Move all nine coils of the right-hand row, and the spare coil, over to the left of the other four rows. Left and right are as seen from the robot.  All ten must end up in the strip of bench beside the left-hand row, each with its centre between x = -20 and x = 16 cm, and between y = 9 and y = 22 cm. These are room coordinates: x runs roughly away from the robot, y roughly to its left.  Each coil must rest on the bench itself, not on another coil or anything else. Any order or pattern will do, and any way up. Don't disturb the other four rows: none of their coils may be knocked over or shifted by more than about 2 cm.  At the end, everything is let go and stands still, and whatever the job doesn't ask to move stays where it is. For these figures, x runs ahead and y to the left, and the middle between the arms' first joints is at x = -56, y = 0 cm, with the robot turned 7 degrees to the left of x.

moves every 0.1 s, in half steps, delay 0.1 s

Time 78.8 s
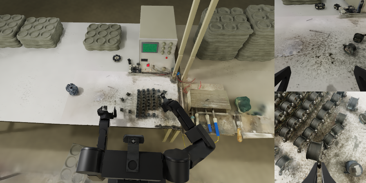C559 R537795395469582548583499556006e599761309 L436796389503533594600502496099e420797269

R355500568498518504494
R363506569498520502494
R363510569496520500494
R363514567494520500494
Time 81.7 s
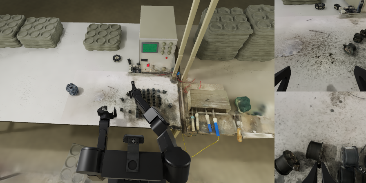C559 R486811430485582556597500525006e539761342 L436796389503533594600502496099e420797269

hold
R502502500498500500517
R506500502500500500517
R506500502500500500514
R502496500
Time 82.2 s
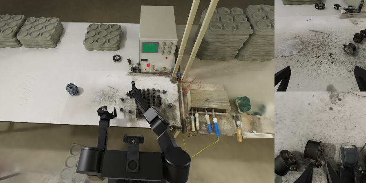C559 R486812430486582555597500525021e539761342 L436796389503533594600502496099e420797269

R504484502
R506472504
R502448506
R506434508
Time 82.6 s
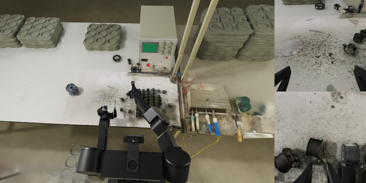C559 R485811428486584552597501525021e540761342 L436796389503533594600502496099e420797269

R518410507508500502500
R526394503508500502500
R561414471510502503500e589510485
R593442441510506503500e616532458
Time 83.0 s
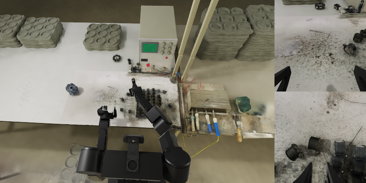C559 R489798427487584553597500524021e546761341 L436796389503533594600502496099e420797269

R616480416506506502500
R611502406504506502500
R601490409506504504500
R602478415508504504500
